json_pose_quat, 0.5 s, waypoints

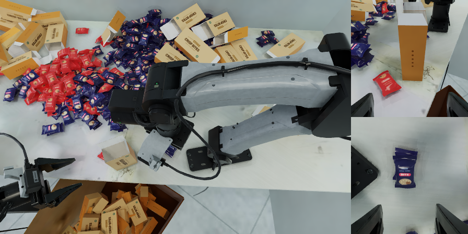R 55 -258 109, 7 -5 -100, 63 78 1, 51. L 9 15 83, 28 -93 -25, -96 -28 -1, 69. Camera -122 -235 599, 43 -8 -90, -18 -98 0
{"right": {"position": [0.055, -0.258, 0.109], "rotation": [0.043, 0.334, 0.942, -0.010], "gripper": 0.051}, "left": {"position": [0.009, 0.015, 0.083], "rotation": [0.363, 0.632, -0.476, 0.492], "gripper": 0.069}}

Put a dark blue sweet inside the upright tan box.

{"right": {"position": [0.060, -0.259, 0.109], "rotation": [-0.001, 0.343, 0.939, -0.003], "gripper": 0.050}, "left": {"position": [0.008, 0.015, 0.083], "gripper": 0.068}}
